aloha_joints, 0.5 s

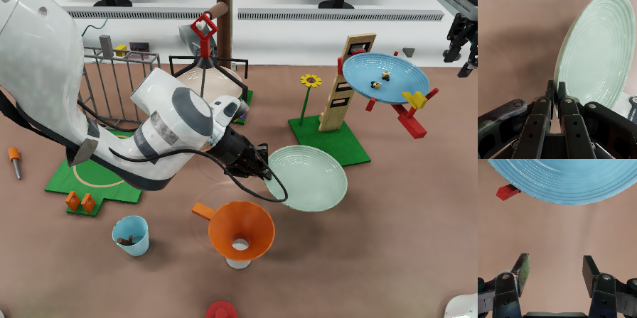R joints -7 -16 5 -125 2 110 -95, 479 -524 341, 1 0 -100, 100 10 1, 54. L joints -40 23 -25 -118 -82 167 22, 309 -86 145, -5 -69 -72, -5 -72 69, 4. Camera -134 6 728, 65 -4 -76, -2 -100 3
[-0.702, 0.402, -0.432, -2.068, -1.424, 2.910, 0.381, 0.04, -0.117, -0.281, 0.096, -2.183, 0.035, 1.918, -1.665, 0.64]

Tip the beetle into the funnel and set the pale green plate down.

[-0.678, 0.596, -0.438, -1.952, -1.794, 2.975, 0.803, 0.00, -0.117, -0.281, 0.096, -2.183, 0.035, 1.918, -1.665, 0.64]
